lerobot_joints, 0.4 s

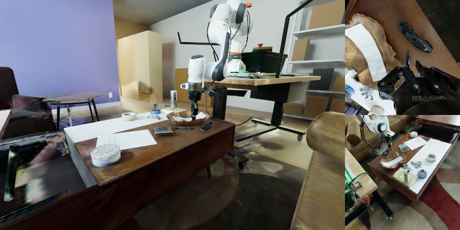R joints 32 73 -10 -87 12 154 47, 553 201 81, -8 -12 -99, 51 85 -15, 28. Camera 1119 895 330, -50 -83 -26, -86 51 0
{"j1.pos": 31.7, "j2.pos": 73.3, "j3.pos": -10.0, "j4.pos": -87.4, "j5.pos": 12.2, "j6.pos": 153.6, "j7.pos": 47.4, "grip.pos": 31}

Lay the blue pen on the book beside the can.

{"j1.pos": 30.3, "j2.pos": 83.2, "j3.pos": -9.4, "j4.pos": -78.5, "j5.pos": 12.4, "j6.pos": 155.3, "j7.pos": 46.1, "grip.pos": 32}
